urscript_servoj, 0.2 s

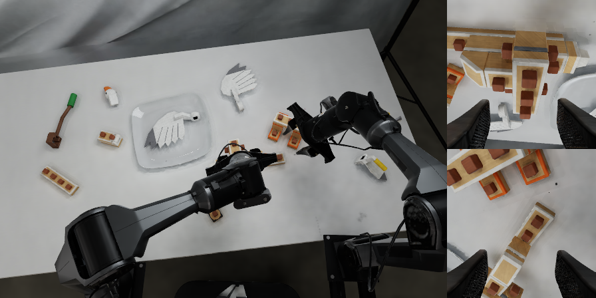R joints 4 89 -53 26 52 48, 291 -198 124, 16 38 -91, -82 -46 -33, 55. L joints -60 110 -83 30 60 94, 249 -45 139, 49 -1 -87, -8 100 -5, 52. Camera -20 -13 840, 40 1 -92, -11 -99 -6
servoj([0.0749, 1.5456, -0.9267, 0.4611, 0.9104, 0.8374]) # right
rq_move(115) # right
servoj([-1.0551, 1.9141, -1.4497, 0.5310, 1.0520, 1.6383]) # left
rq_move(122) # left

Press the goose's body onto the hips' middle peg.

servoj([0.0647, 1.6035, -0.9467, 0.5682, 0.9629, 0.8874]) # right
rq_move(112) # right
servoj([-0.9934, 1.8579, -1.4727, 0.4923, 1.0657, 1.5812]) # left
rq_move(123) # left
